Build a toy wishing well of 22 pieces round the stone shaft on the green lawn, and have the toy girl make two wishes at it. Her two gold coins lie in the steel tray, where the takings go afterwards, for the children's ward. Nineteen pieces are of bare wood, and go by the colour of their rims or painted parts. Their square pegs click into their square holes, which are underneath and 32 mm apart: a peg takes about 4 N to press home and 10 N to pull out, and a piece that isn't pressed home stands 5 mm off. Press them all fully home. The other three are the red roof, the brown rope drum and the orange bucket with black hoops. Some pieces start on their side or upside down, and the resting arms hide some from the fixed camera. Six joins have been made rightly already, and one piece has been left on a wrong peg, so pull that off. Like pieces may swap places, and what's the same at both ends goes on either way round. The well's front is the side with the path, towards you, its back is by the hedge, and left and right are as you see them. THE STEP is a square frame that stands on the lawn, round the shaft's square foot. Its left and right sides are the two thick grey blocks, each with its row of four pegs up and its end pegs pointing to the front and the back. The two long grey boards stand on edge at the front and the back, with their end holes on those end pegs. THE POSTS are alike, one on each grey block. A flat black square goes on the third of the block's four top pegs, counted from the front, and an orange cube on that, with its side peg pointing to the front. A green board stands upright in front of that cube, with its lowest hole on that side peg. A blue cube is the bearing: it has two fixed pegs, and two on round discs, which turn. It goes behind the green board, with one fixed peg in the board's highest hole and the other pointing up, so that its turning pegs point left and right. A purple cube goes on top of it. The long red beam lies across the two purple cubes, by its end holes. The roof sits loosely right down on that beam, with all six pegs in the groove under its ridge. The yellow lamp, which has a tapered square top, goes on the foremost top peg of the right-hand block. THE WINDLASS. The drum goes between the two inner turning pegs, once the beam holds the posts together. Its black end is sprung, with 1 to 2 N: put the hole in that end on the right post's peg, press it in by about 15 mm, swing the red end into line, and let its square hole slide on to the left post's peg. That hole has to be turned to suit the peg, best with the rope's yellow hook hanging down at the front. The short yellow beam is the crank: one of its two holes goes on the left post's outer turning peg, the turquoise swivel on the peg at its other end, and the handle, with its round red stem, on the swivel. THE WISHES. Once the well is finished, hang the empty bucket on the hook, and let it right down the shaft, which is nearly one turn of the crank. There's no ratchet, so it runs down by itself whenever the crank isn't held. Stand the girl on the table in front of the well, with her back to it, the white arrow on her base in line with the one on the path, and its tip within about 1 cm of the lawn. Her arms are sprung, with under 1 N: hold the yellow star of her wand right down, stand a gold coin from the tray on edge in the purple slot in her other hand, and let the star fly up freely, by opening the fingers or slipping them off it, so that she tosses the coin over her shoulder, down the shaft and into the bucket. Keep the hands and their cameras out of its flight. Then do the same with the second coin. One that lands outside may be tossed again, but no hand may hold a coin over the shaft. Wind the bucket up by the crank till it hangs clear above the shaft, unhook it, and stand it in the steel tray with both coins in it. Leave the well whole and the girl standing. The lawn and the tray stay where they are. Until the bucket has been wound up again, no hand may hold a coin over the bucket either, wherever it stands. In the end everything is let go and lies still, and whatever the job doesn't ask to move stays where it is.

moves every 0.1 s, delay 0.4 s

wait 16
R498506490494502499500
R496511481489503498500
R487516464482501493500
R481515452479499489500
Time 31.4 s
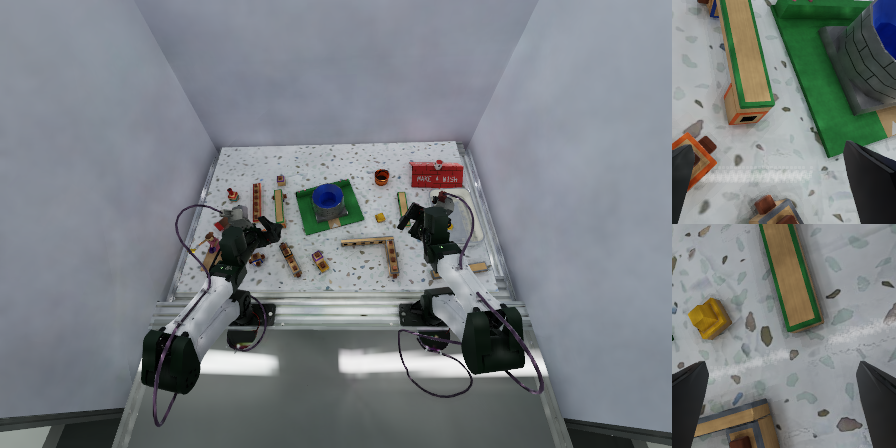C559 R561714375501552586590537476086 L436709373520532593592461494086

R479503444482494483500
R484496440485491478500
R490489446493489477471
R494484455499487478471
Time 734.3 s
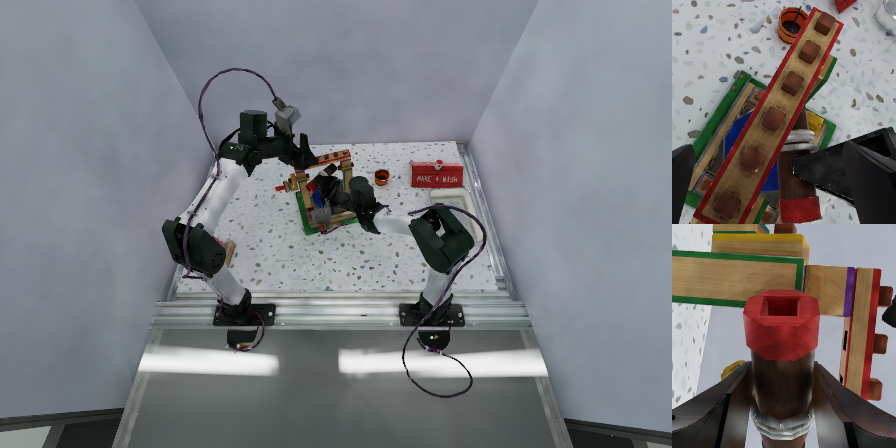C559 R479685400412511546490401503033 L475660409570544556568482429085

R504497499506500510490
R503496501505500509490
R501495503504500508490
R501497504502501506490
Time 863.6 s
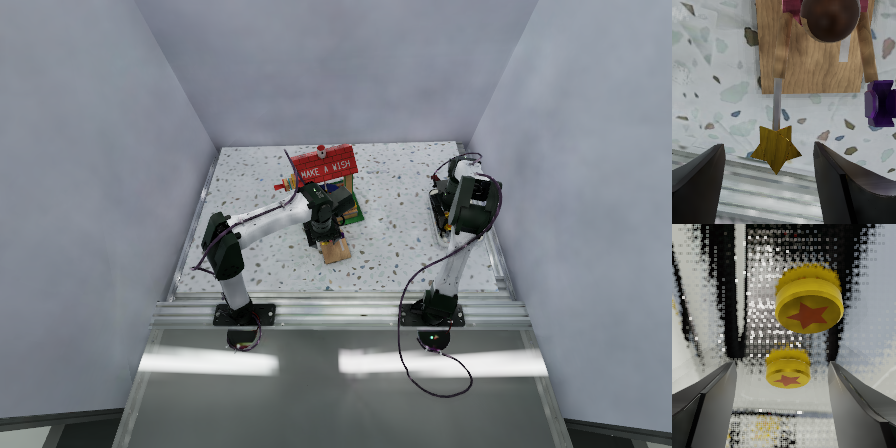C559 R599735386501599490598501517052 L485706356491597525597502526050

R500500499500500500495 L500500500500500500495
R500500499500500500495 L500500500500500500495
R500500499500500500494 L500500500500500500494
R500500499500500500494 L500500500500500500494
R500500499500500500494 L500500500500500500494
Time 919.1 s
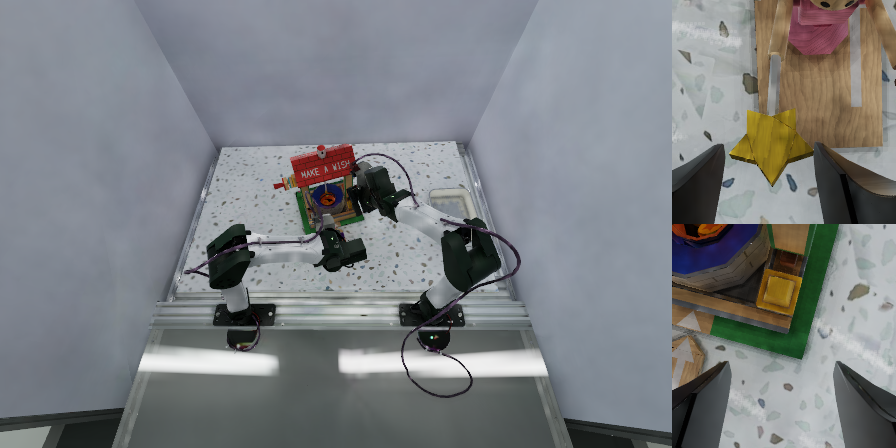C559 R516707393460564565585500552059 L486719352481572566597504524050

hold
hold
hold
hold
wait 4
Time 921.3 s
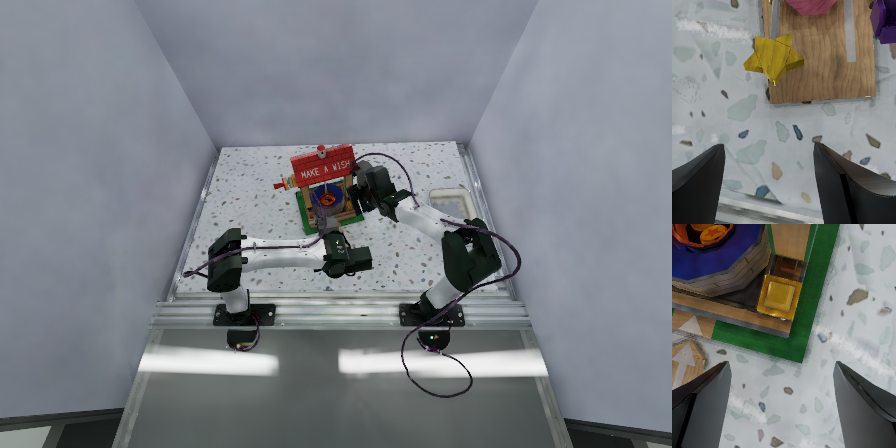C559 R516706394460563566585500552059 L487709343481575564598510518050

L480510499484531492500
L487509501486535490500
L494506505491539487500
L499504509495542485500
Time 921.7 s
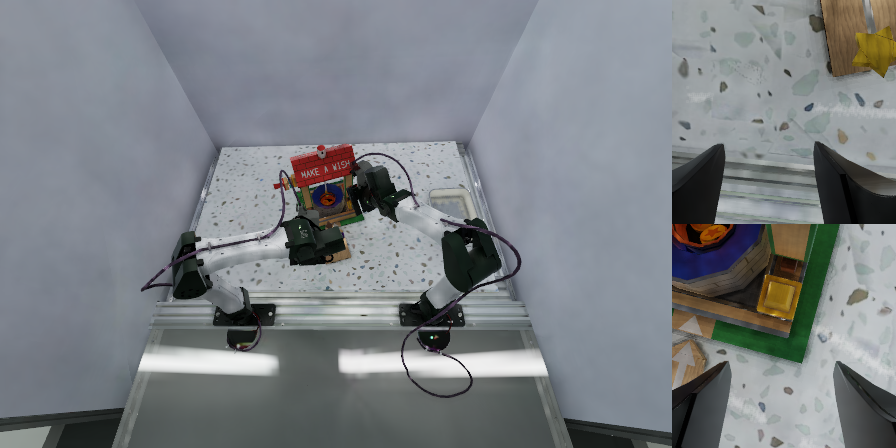C559 R516706394460563566585500552059 L472704342488586550599512503050

L504501515501545483500
L507497520506546482500
L510491527513547481500
L511487531519548481500
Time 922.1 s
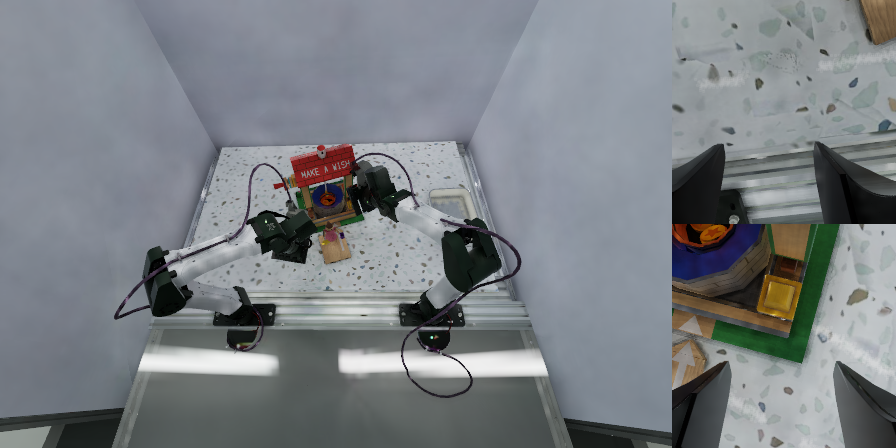C559 R516706394460563566585500552059 L461706343504592539597505478050

L511481536527548482500
L510476539533548483500
L508468543540546486500
L506463545545545488500
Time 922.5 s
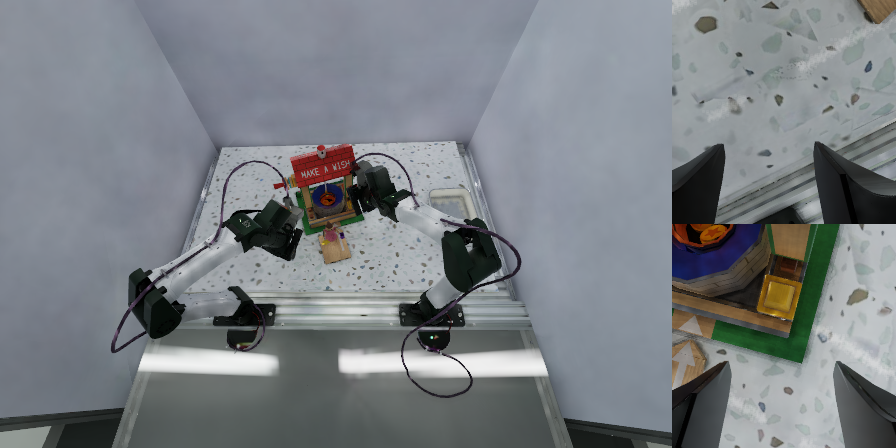C559 R516706394460563566585500552059 L456707349526590535585496447050

L503457545550542492500
L500454544554540495500
L497450541556536500500
L495447538558534503500
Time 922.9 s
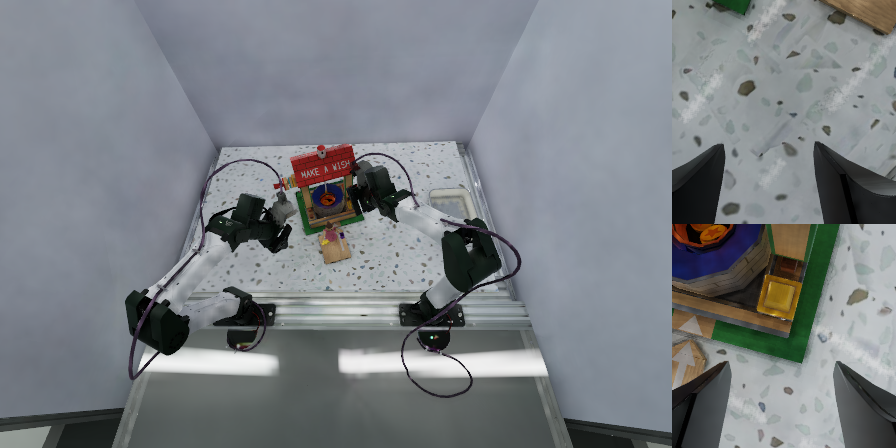C559 R516706394460563566585500552059 L451703358548577542562503422050

L493445534558530507500
L491445531558527509500
L491450528552522511500
L492455526547517511500
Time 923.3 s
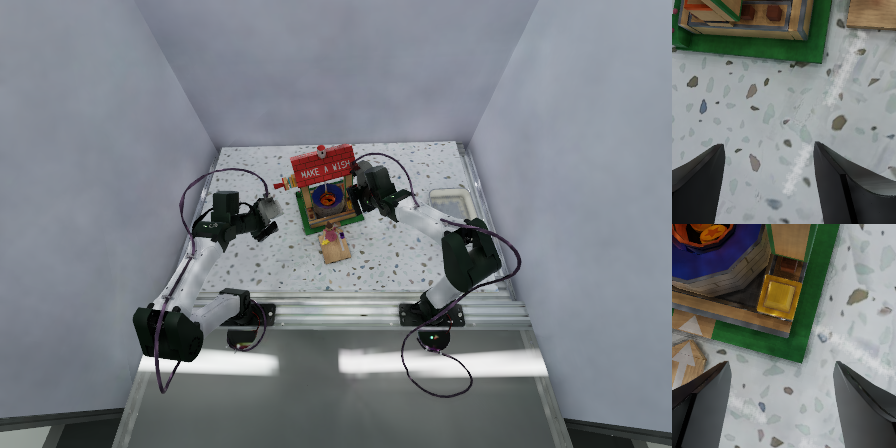C559 R516706394460563566585500552059 L444695370562557554539537416050

L501465525536513508500
L509476524526509505500
L519489518515509501500
L524497511507508498500
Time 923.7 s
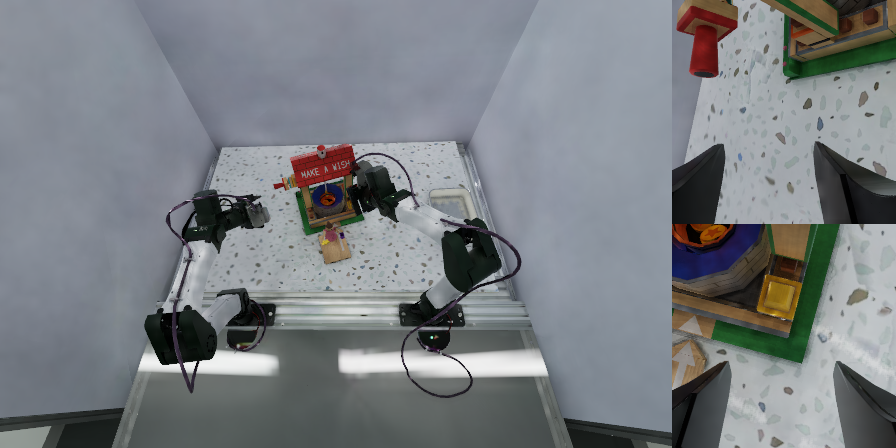C559 R516706394460563566585500552059 L437685379566537565521574436050

L521498505505507497500
L514496503504505497500
L507495503503503497500
L506494503503503497500
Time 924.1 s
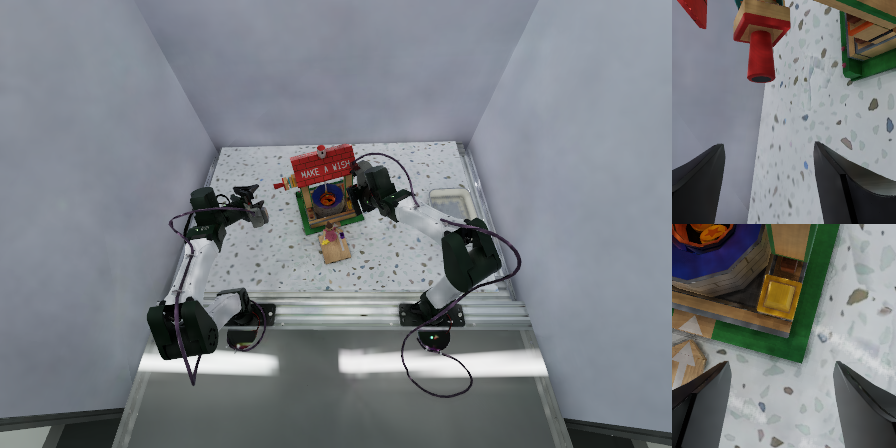C559 R516706394460563566585500552059 L437682385568528568513586451050

L507495502503503497500
L507494502503503497500
L507495502502503497500
L507495501502503497500
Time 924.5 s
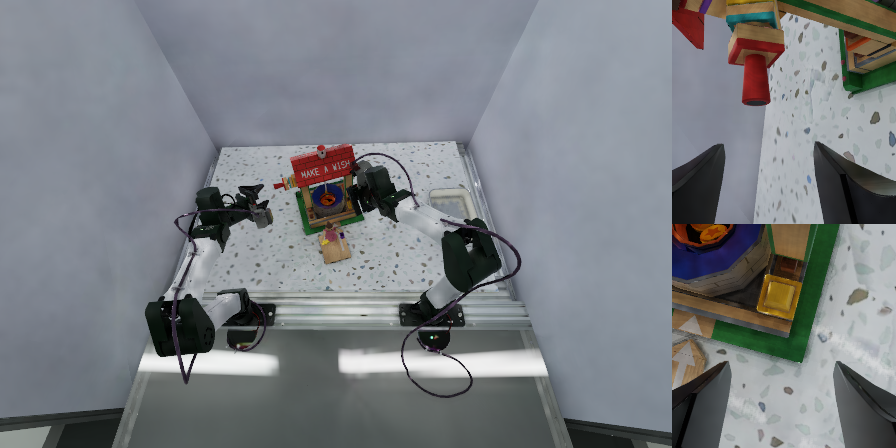C559 R516706394460563566585500552059 L439683385570527566512587452050

L507496501502504497500
L508495501502504497500
L508495501502504497500
L508495501502504497500
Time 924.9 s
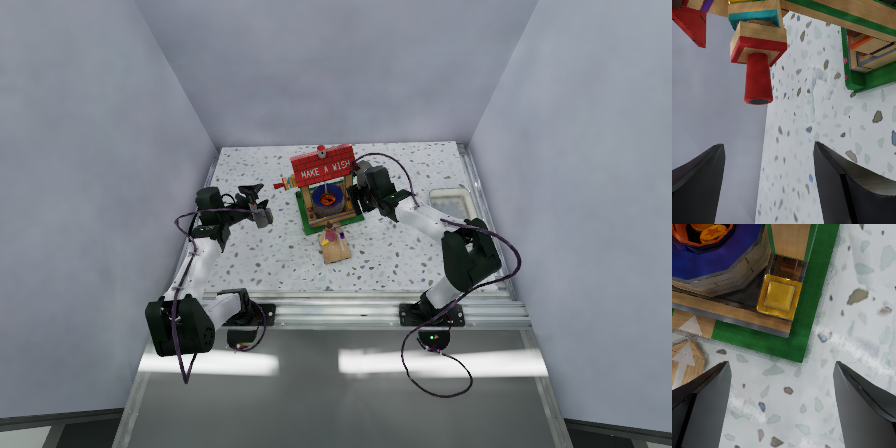C559 R516706394460563566585500552059 L439682386569527567512587453050

L508495501502504497500
L508495501502504497500
L507496500502504497500
L506496499502503497500
L505497498501503498500
L504499498500503498500
L504499498500503499500
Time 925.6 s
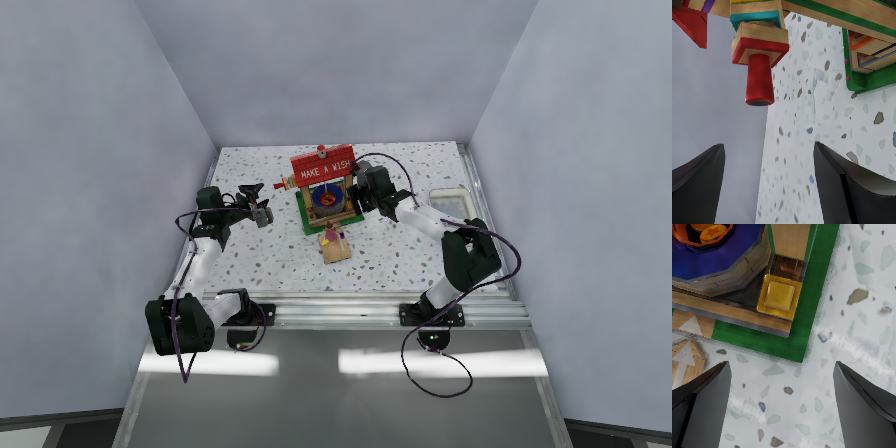C559 R516706394460563566585500552059 L439682386570526567512588453050

L504499498
L504499498
L504499498
L504499498
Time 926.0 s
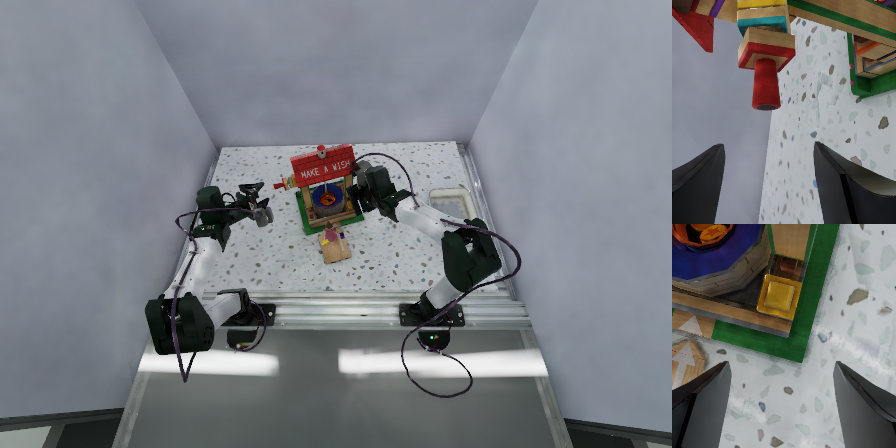C559 R516706394460563566585500552059 L440682387570525567513588454050

L504499498
L503499498
L503499498
L502499499
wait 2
L505491506503500499500
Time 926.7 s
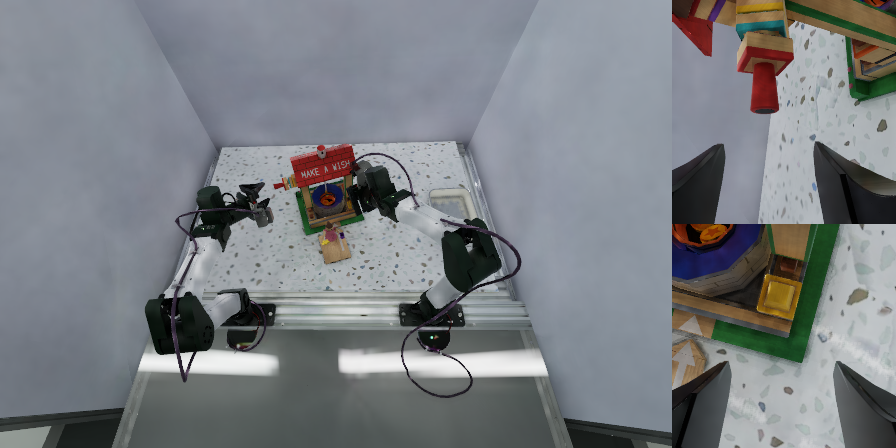C559 R516706394460563566585500552059 L440682386571525566513588454050

L508483513505499498500
L513484518505499498500
L512486521505497499500
L510487522505496500500
L509487521505496500500
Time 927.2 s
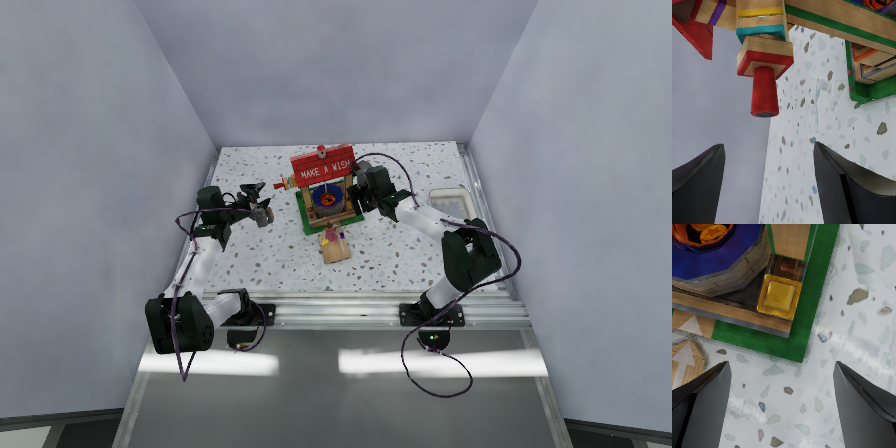C559 R516706394460563566585500552059 L442681386572524565512588454050

L506485519505496500500
L505485517505496500500
L503484515505497501500
L502485512505497501500
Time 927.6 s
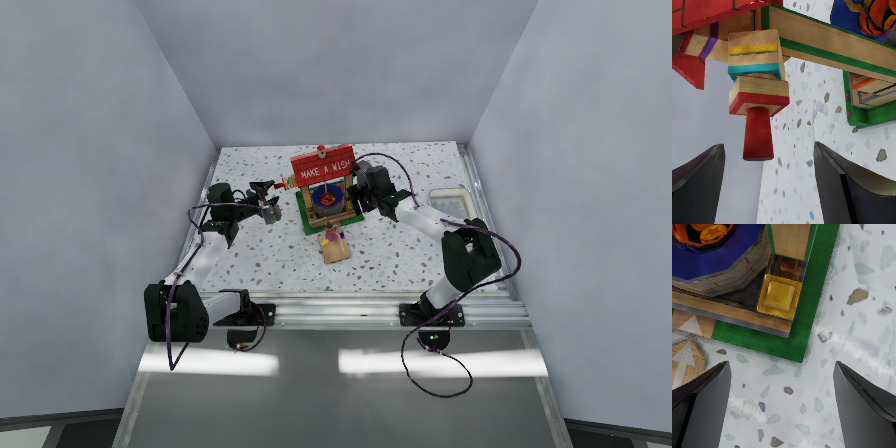C559 R516706394460563566585500552059 L448683390575523562512587452050

L499489509504497501500
L497493506503497501500
L495493506503497501494
L495493506502497501494
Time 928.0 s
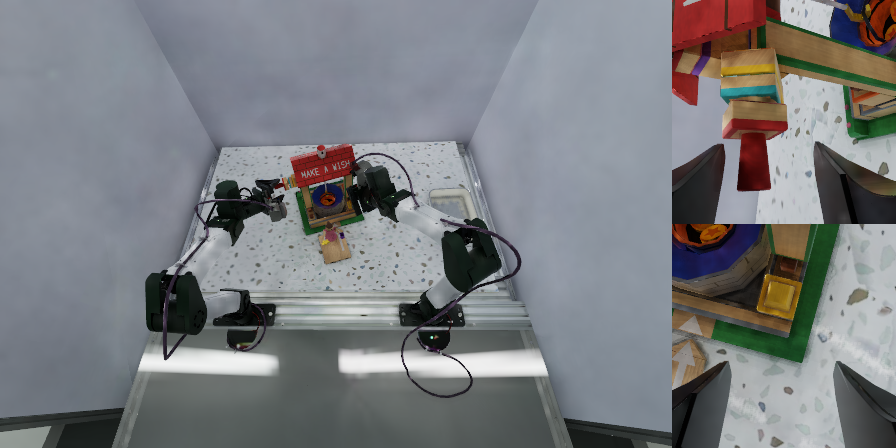C559 R516706394460563566585500552059 L451685392575524561512587452050

L495493506502497501488
L495493506502497501488
L495493505502497501488
L495492505503497501488
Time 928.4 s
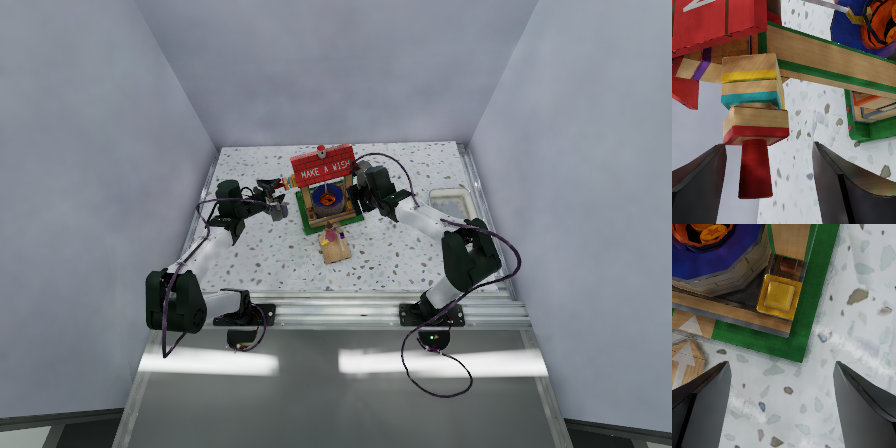C559 R516706394460563566585500552059 L452684392575524561512587452046

L495492505502497501488
L495493505502497501488
L495493505502497501488
L496493505502497501489
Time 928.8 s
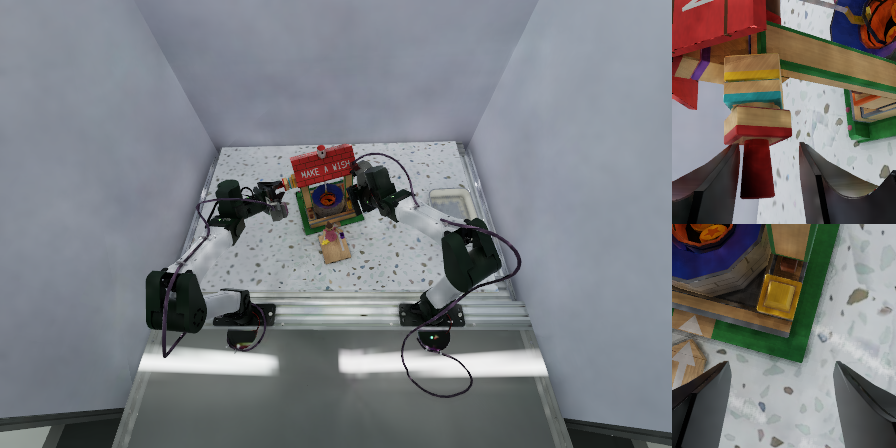C559 R516706394460563566585500552059 L452685392575524561512587452030

L496493505502497501490
L495493505502497501494
L495493505502497501494
L496493505502497501494
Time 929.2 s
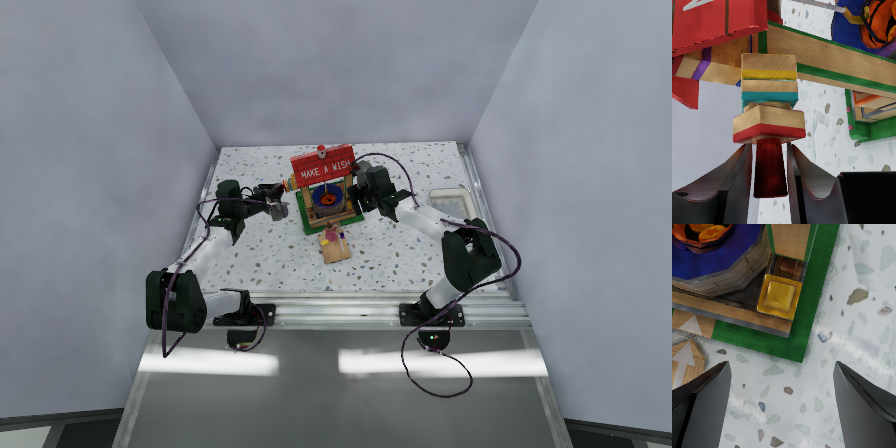C559 R516706394460563566585500552059 L452685393575524561512587452017

L496493505502497501504
L496493505502497501500
L495493505502497501500
L496493505502497501500
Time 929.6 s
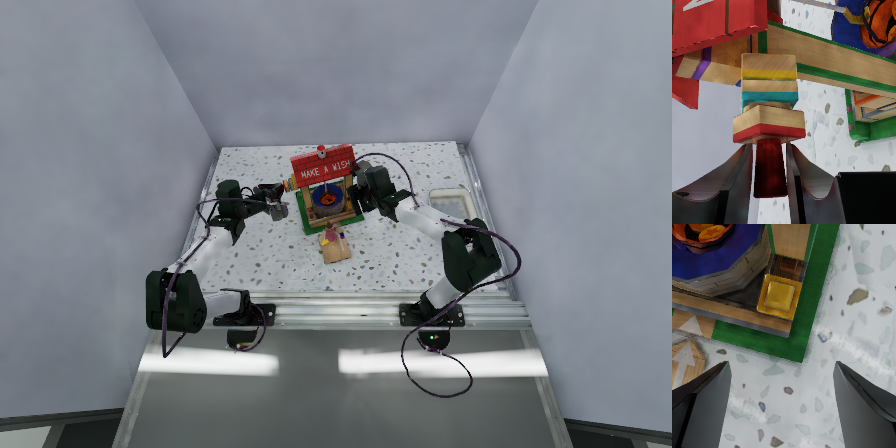C559 R516706394460563566585500552059 L452684393575524562512587452017

L496493505502497501500
L496493505502497501500
L496493504502497500500
L496493504502498500500
L496493504502498500500
L496493504502497501500
L496493505502497501500
L496493505502497501500
L496493504502497500500
L496493504502498500500
L496493504502498500500
L496493504502497501500
L496493505502497501500
L496493505502497501500
L496493504502498500500
L496493504502498500500
L496493504502498501500
L496493505502497501500
L496493505502497501500
L496493505502497501500
L494487511502496501500
L492482517503495502500
L492480518503494502500
L491485516502494502500
L491489514501495502500
L491488515501495502500
L491488518502495502500
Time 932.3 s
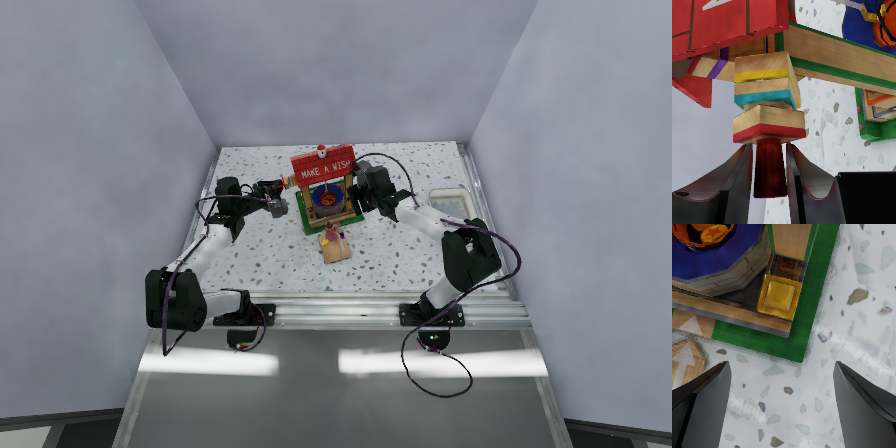C559 R516706394460563566585500552059 L451681395574523563512588454017

L491488518503495502500
L491489519504495502500
L491488519505495502500
L492489520506495502500
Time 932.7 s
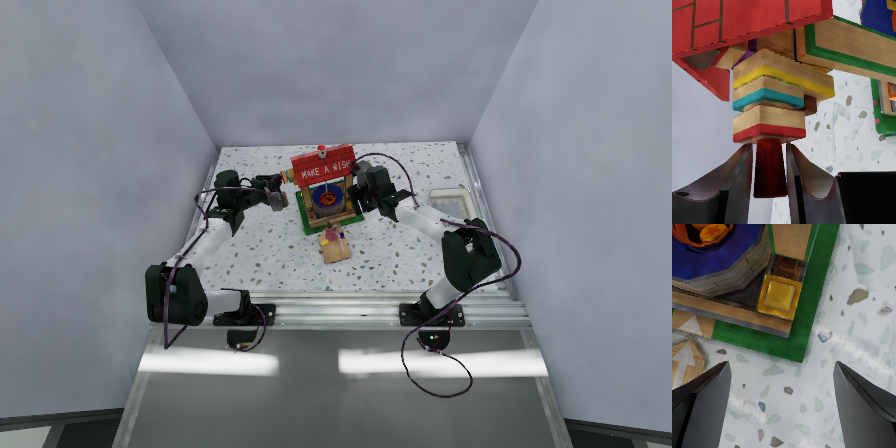C559 R516706394460563566585500552059 L451679398572524565512588453017

L492490519506496502500
L493491519507496502500
L493491519508496501500
L493499516507497501500
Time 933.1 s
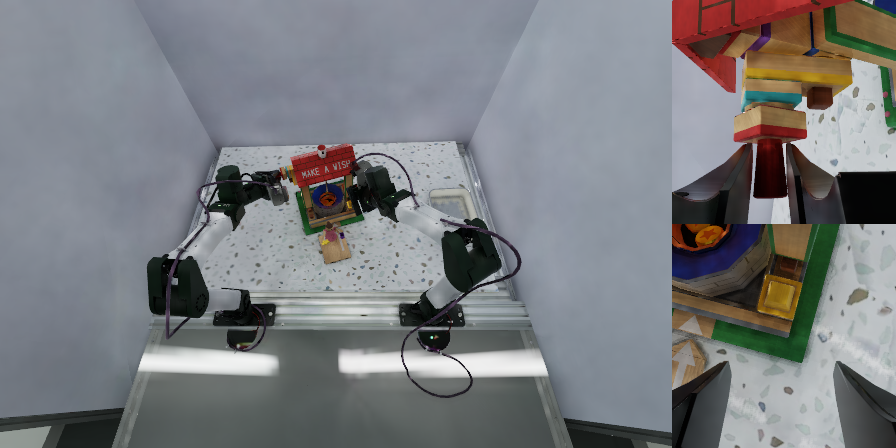C559 R516706394460563566585500552059 L450680403569526567513587453017

L493506514505497501500
L494509511504498501500
L495511509504498501500
L496513505504499501500
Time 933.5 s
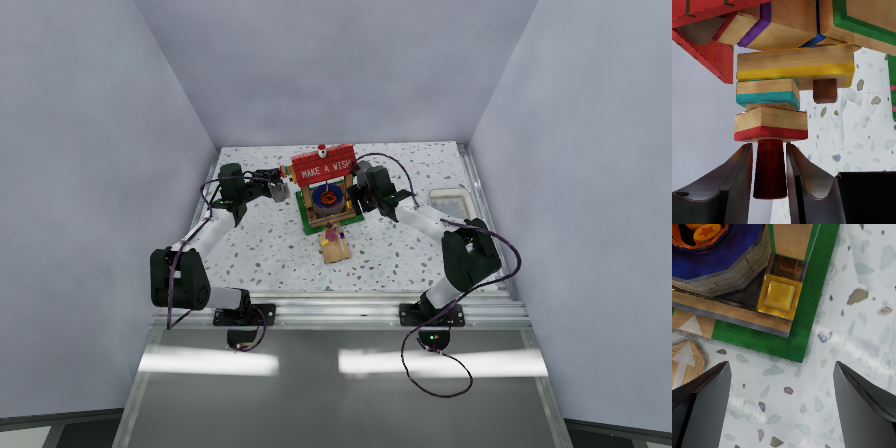C559 R516706394460563566585500552059 L449681406567527569513587453017

L497515503503500501500
L498516500
L500518498502502501500
L501519494
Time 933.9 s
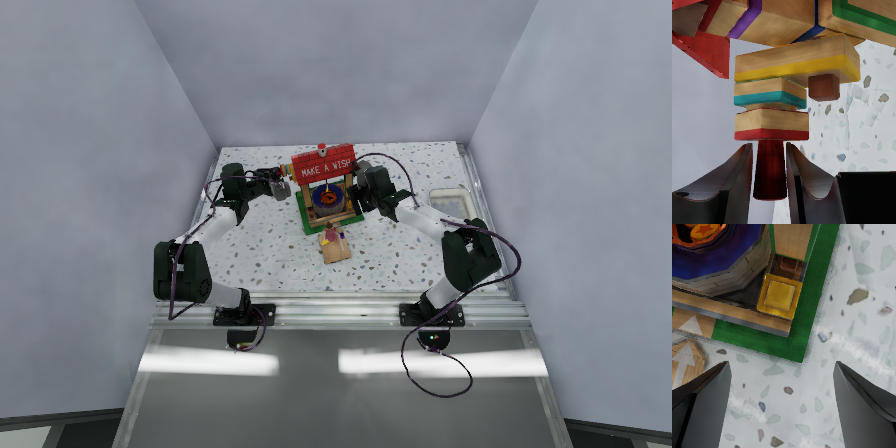C559 R516706394460563566585500552059 L448684409566526570514588455017

L501521492501503500500
L502518488501503500500
L502514485501504500500
L504514482500505500500
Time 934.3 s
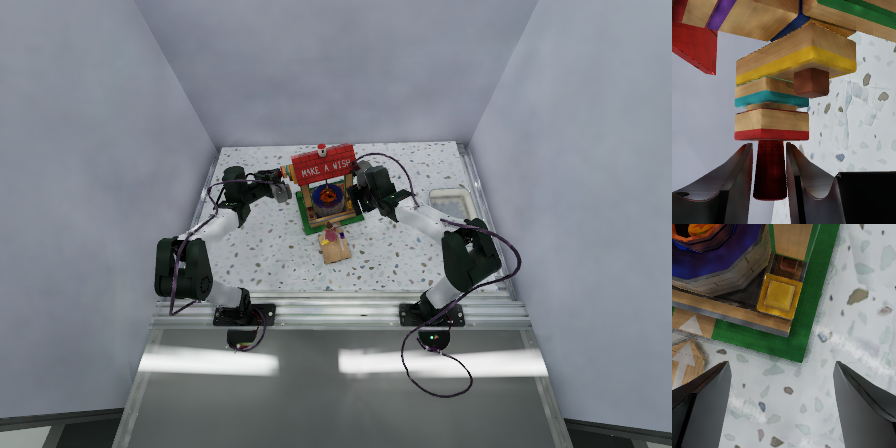C559 R516706394460563566585500552059 L448686410566525571514589456017

L505516479498505499500
L506515476497506499500
L507512474497507499500
L508509473497508498500
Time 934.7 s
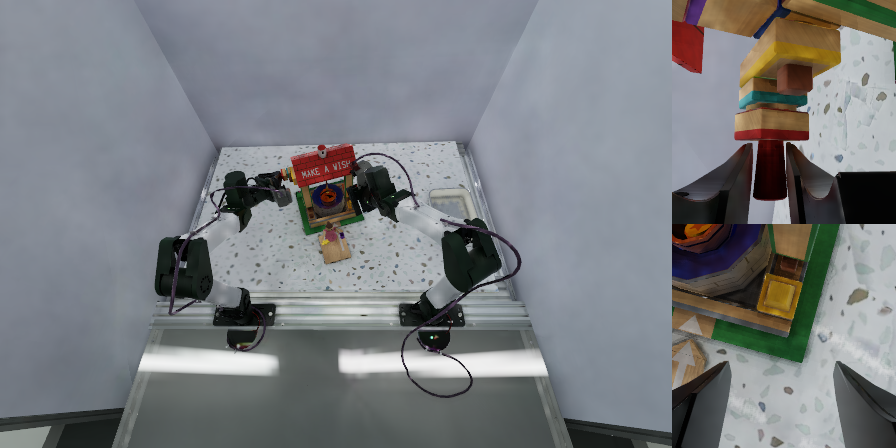C559 R516706394460563566585500552059 L448689409566522572514590459017

L509508472497508498500
L510506471496509498500
L510505471496508498500
L510503472496508498500
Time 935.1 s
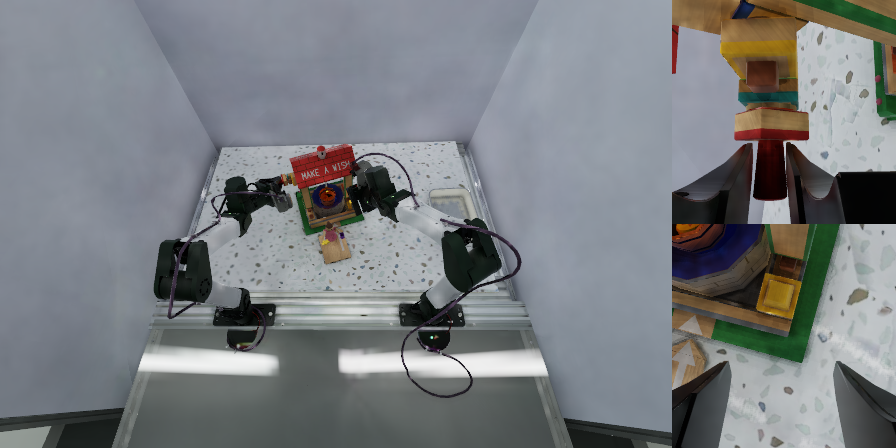C559 R516706394460563566585500552059 L448692406566523571514589457017

L510500472496509497500
L510491476498509497500
L510481479501508497500
L509475482503507497500
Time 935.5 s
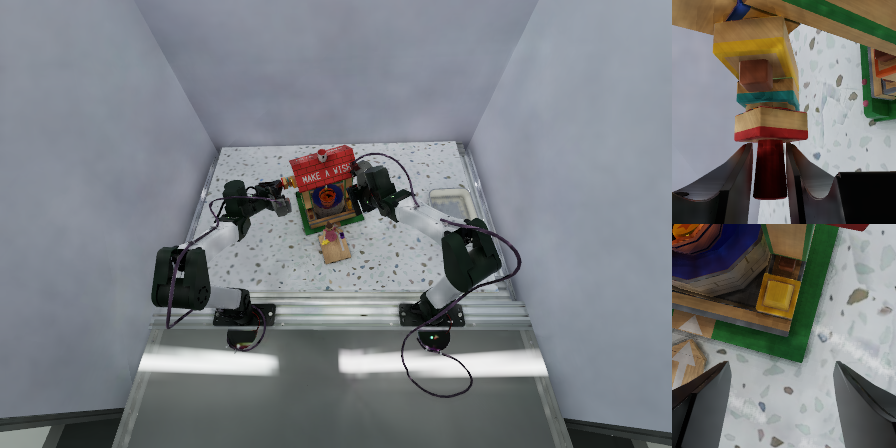C559 R516706394460563566585500552059 L448692402568524570514589456017

L507468486506506497500
L506464490509505498500
L504461495512504498500
L503468498511503498500
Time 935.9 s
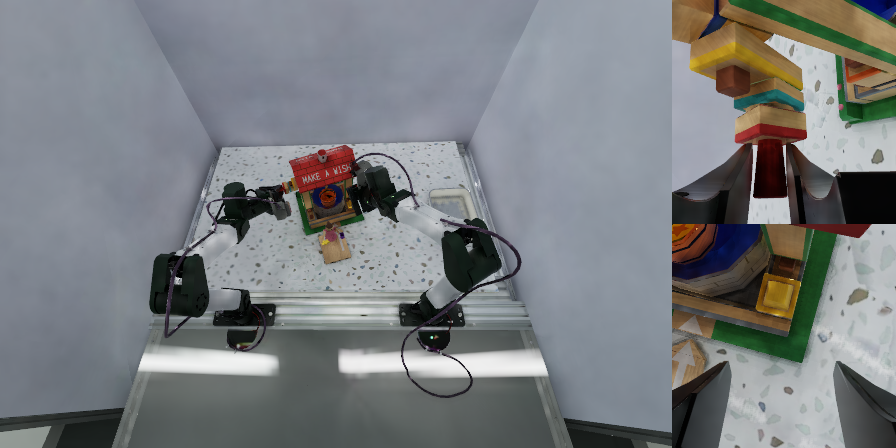C559 R516706394460563566585500552059 L449694397570528566513586450017

L501481499508503499500
L501483501508502499500
L501482501508502499500
L502482501508502499500
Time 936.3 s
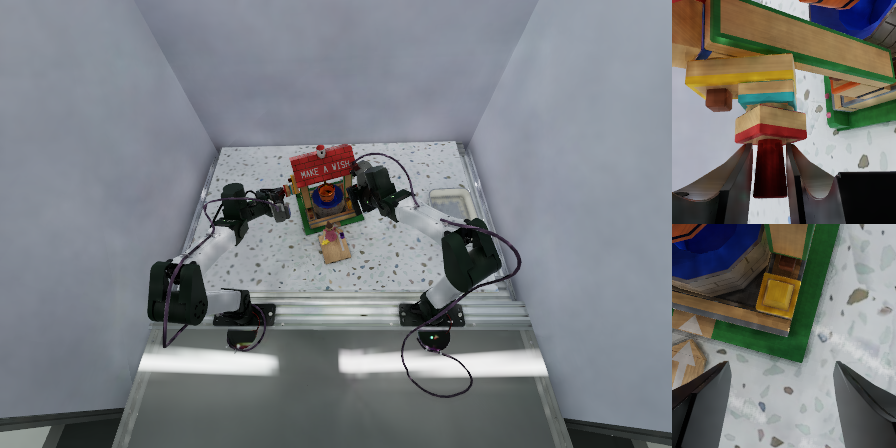C559 R516706394460563566585500552059 L451692394572528563512585448017

L501482501508502499500
L501482501508502499500
L501482501508502499500
L501482501508502499500
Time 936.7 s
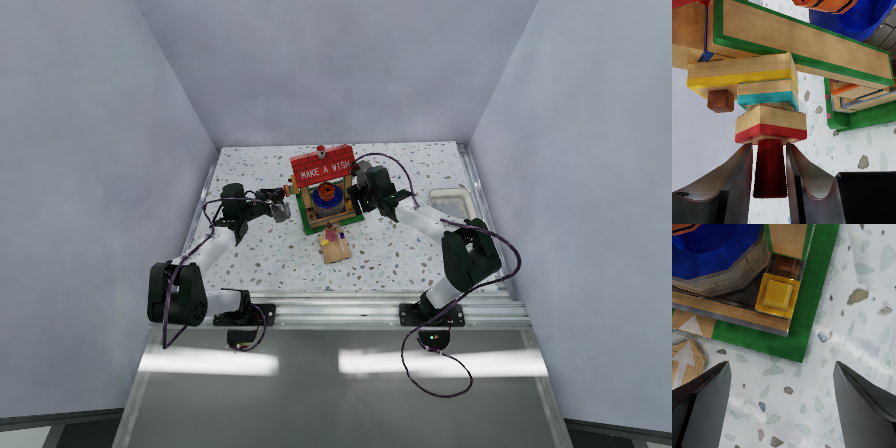C559 R516706394460563566585500552059 L451692394572528563512585448017

L501482501508502499500
L501483501508502499500
L502483501507502499500
L502485500507502499500
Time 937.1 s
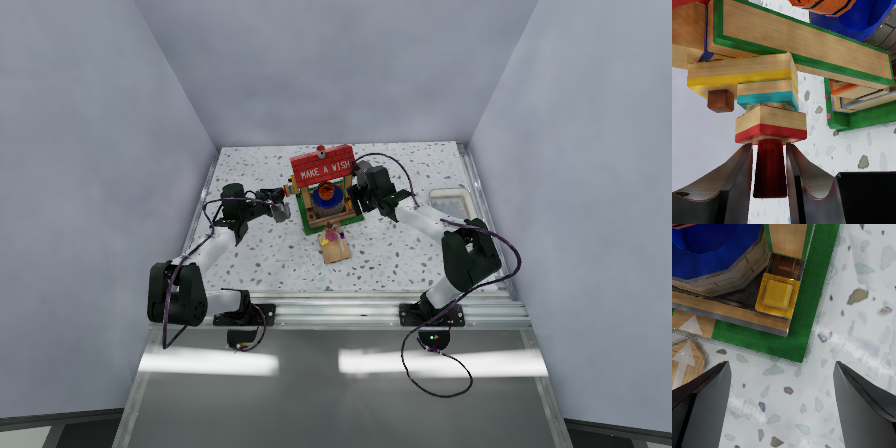C559 R516706394460563566585500552059 L451692394572528563512585448017

L501486501506501500500
L501486501506501500500
L501487501506501500500
L500487501506501500500
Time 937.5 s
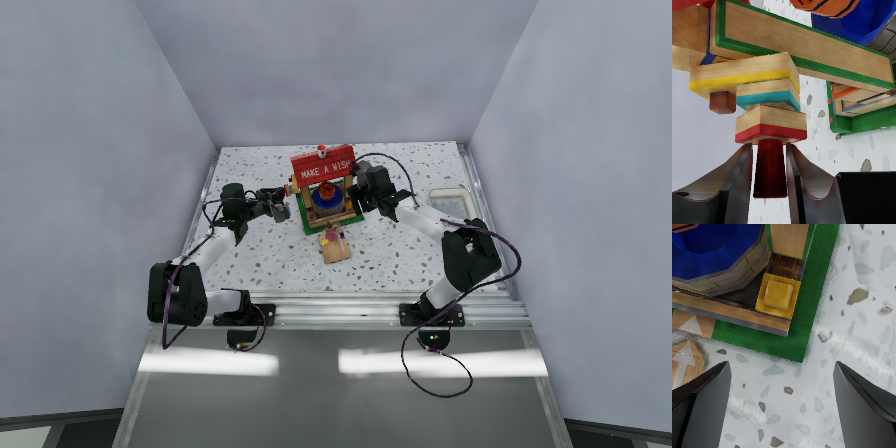C559 R516706394460563566585500552059 L451691394573527562512585449017

L500487501506501500500
L501487501506501500500
L501488501506501500500
L500488501506501500500
L500488501506501500500
L500488501505501500500
L500488501505501500500
L500488501505501500500
L500488501505501500500
L500488501505501500500
L500489501505500500500
L500490502505500500500
L499493503504499500500
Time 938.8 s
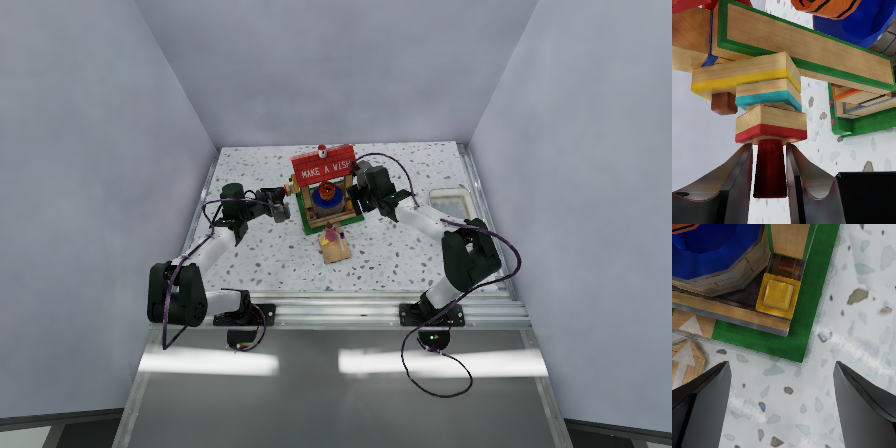C559 R516706394460563566585500552059 L452691393574526562512585449017

L499496503
L498499502
L498500502
L498500502
